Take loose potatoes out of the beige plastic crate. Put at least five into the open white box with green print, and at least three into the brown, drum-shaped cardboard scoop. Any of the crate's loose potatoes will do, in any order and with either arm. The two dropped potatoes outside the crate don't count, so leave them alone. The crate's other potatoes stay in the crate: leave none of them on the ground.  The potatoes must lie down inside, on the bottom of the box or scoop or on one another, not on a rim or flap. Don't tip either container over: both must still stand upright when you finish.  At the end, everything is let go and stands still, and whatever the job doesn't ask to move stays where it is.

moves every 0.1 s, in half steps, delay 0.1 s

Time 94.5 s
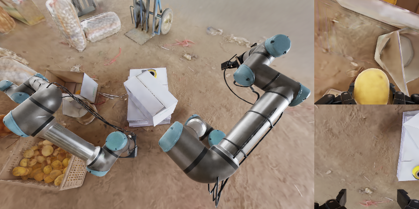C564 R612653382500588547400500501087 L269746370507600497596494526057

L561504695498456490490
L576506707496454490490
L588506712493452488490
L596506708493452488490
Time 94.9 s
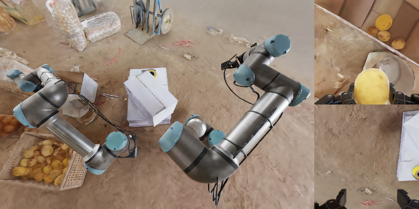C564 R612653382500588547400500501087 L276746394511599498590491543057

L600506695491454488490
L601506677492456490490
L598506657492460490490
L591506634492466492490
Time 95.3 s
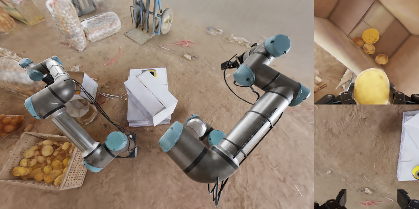C564 R612653382500588547400500501087 L287746417516599498579489560057

L579506610492472492490
L566506587494478494490
L549506562494484496490
L532506539496490496490
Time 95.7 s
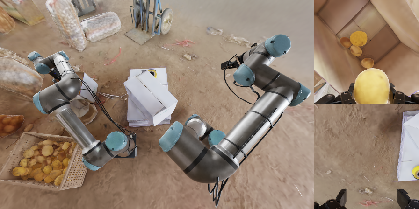C564 R612653382500588547400500501087 L297746432519598497571488570057

L519506521498494498490
L511506512
L506506506
L504506502
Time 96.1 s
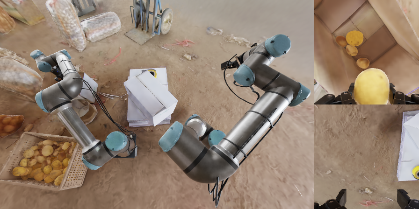C564 R612653382500588547400500501087 L299746435520598497568488572057

L502506502
L502504500
hold
hold
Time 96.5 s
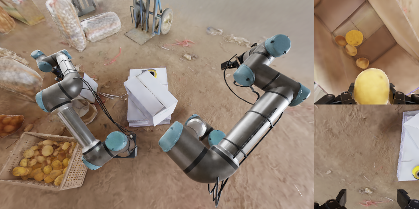C564 R612653382500588547400500501087 L300746436520598497568488572057

hold
hold
hold
hold
hold
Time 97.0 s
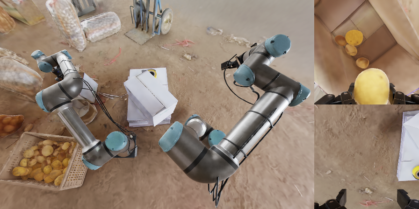C564 R612653382500588547400500501087 L300747436520598497568488572057

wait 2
L496524510498498500490
L494598534496490500490
L493700560492482502490
L497692556492484502490
L505770568490478502490
L506712550492482502490
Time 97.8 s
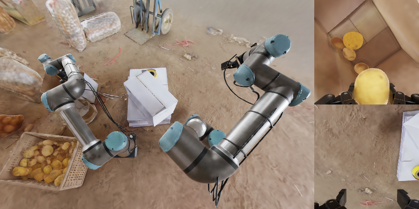C564 R612653382500588547400500501087 L299766442520598495564491577057

L518764549492478502490
L518704533494482502490
L525728527492480502490
L525700519494484502490
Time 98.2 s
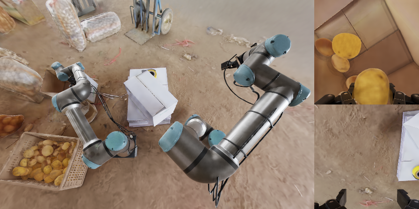C564 R612653382500588547400500501087 L301791447519598494558494581057

L521652511494488502490
L514602507496492502490
L510558504
L506532502
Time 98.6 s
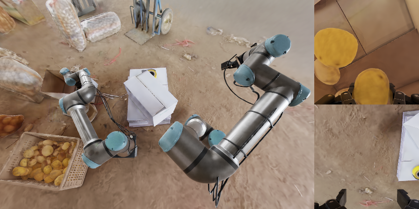C564 R612653382500588547400500501087 L303811449519598493553496585057

L504518500
L502512500
L502508500
hold
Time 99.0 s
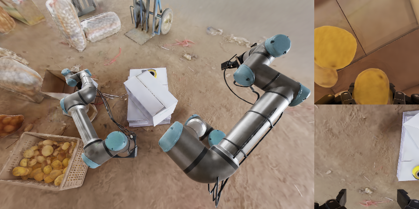C564 R612653382500588547400500501087 L303813449518598493553496585057

hold
hold
hold
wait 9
L500498500500500500514
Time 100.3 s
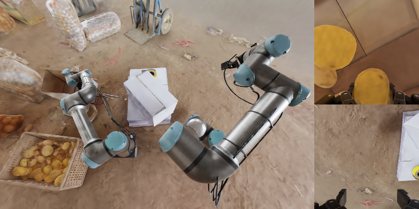C564 R612653382500588547400500501087 L304813449518598493553497585057

L500498500500500500514
L500500500500500500514
L500500500500500500514
L500502500500500500514
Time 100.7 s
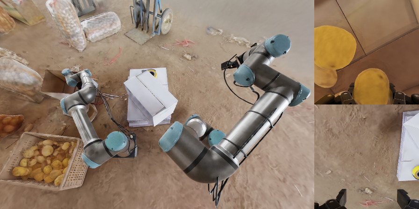C564 R612653382500588547400500501087 L303813449518598493553497585072

hold
hold
hold
hold
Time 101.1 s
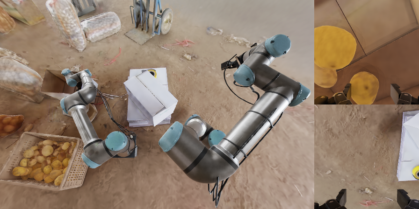C564 R612653382500588547400500501087 L303813449518598493553497585071

hold
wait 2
L502472492
L503442484
L507394472
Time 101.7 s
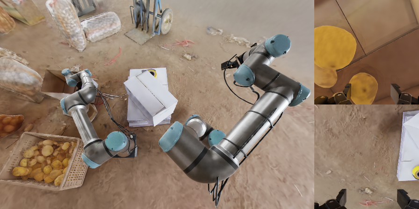C564 R612653382500588547400500501087 L304813448518598493553497585071

L506354466
L508330458
L506362466
L508356464
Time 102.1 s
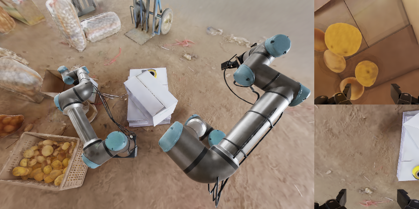C564 R612653382500588547400500501087 L305796444519598493553496585071

L508350458
L510334451
L509326433
L505364446
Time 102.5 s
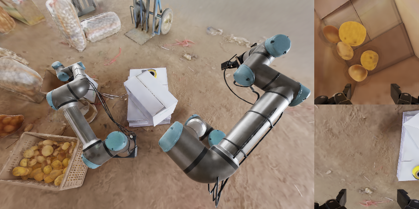C564 R612653382500588547400500501087 L306780440519598493553496585071

L505364434
L504368416
L505362398
L504360378
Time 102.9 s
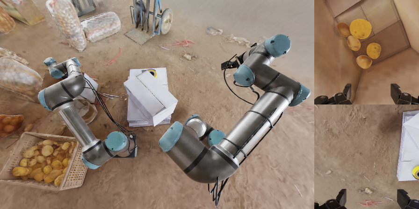C564 R612653382500588547400500501087 L306762431518598493553496585071

L503392400
L505396392
L503408396
L503412394
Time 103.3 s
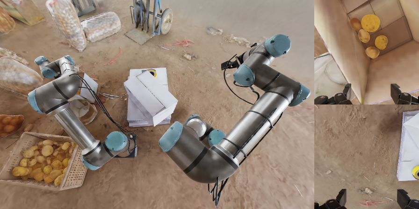C564 R612653382500588547400500501087 L307749420518598493553496585071

L502432416
L501454442
L500472466
L501486482
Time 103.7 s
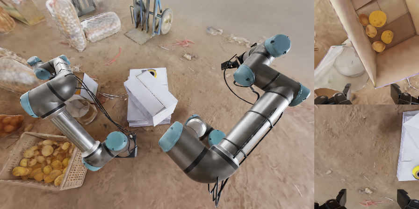C564 R612653382500588547400500501087 L307741410518598493553496585071

L500492490
L500494494
L500496496
hold
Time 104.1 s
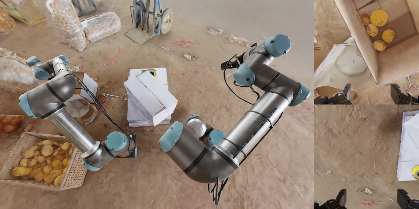C564 R612653382500588547400500501087 L307740408518598493553496585071

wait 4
L498502494
L491504476502504498500
L480508449504508498500
L468510415506514498500
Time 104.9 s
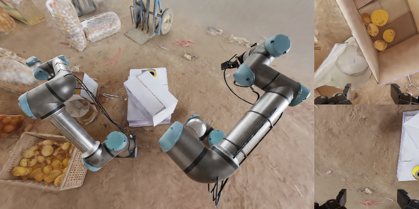C564 R612653382500588547400500501087 L306740407519598493553496585071

L458514378508520498500
L450520342510526498500
L449524308512530497500
L451528280512534497500
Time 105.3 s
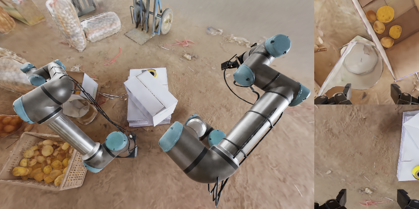C564 R612653382500588547400500501087 L302741394519598494559493580071

L460532254514538497500
L473534235514542499500
L484526293512532499500
L498528286512534499500
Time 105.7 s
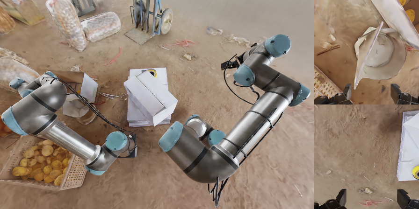C564 R612653382500588547400500501087 L296746361520598497572488568071

L513528277512534499500
L528532256514538499500
L546534241514542501500
L540528300512532501500
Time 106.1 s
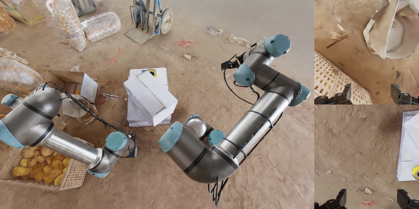C564 R612653382500588547400500501087 L297749338520598499580485558071

L553528303512534501500
L563528311512532501500
L575528308512534501500
L583528314512534501500
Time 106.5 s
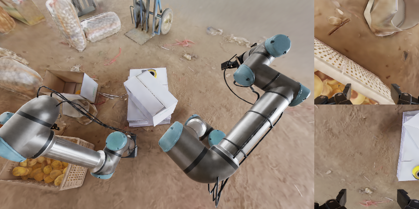C564 R612653382500588547400500501087 L304753310519598501588482543071

L586526332510532502500
L581522356508528502500
L571518386508522502500
L552514417506516502500
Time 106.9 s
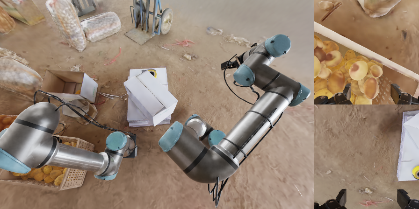C564 R612653382500588547400500501087 L314755290519598503593481531071

L536508448504510502500
L521506471502506502500
L509502486
L504502494
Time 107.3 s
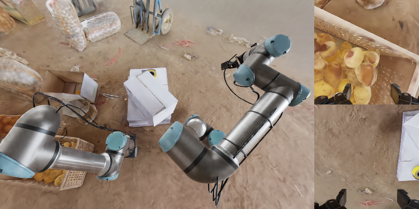C564 R612653382500588547400500501087 L318757284519598504595481527071

hold
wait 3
L502512500
L504522502
L508534502
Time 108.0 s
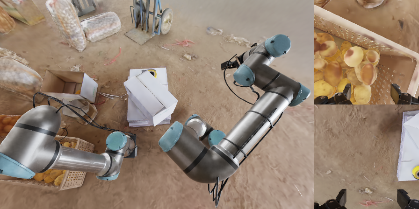C564 R612653382500588547400500501087 L318757284518598504595482526071

L510544502
L510542502
L510544504
L510546504
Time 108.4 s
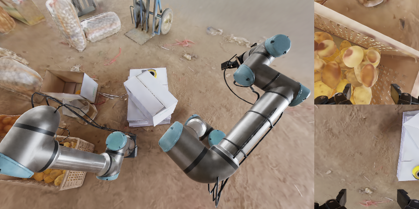C564 R612653382500588547400500501087 L319762283518598504595482526071

L510548504
L510550504
L510546504
L510546504
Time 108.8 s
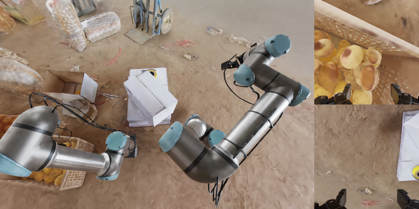C564 R612653382500588547400500501087 L320766284518598504595482526071

L510546504
L510548504
L510550504
L510550506
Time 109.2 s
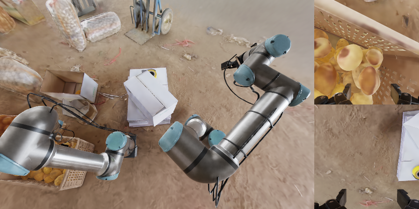C564 R612653382500588547400500501087 L321772284518598504595482526071

L510552506
L510552506
L510548506
L508540504
